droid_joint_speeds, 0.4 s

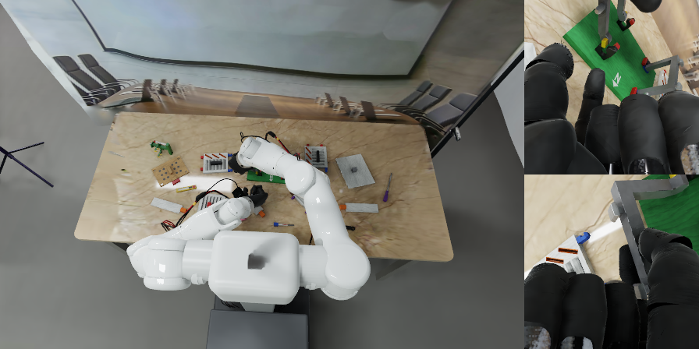R joints -9 -103 -44 -38 -83 -28 -26, 559 83 70, 46 -42 -78, 7 -86 51, 11, tips 14 -134 183, 14 -155 183, -3 -130 114, 11 -124 105, 25 -126 96. L joints 76 -55 -32 -109 155 -37 -6, 419 59 75, 72 44 -54, 35 -90 -27, 24, tips -14 140 200, -13 162 187, -25 138 99, -4 131 97, 12 130 94. Camera -166 -34 1308, 47 3 -88, 5 -100 -1

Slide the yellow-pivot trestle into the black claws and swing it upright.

[0.00, 0.03, -0.01, -0.03, 0.00, 0.03, 0.01, 1.00, 0.000, 0.000, 0.000, 0.000, 0.000, 0.000, 0.000, 0.000, 0.000, 0.000, 0.000, 0.000, 0.000, 0.000, 0.000, 0.00, 0.00, 0.00, 0.00, 0.00, 0.00, 0.00, 0.75, 0.000, 0.000, 0.000, 0.000, 0.000, 0.000, 0.000, 0.000, 0.000, 0.000, 0.000, 0.000, 0.000, 0.000, 0.000]
